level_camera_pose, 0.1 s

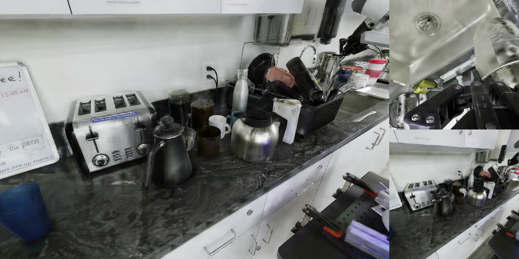R 701 164 958, -10 82 56, -98 -18 9, 9. Camera 583, -1 50 87, 100 3 0
R675541489490582556402482509009

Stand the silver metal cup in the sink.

R679553499490582556401486503000
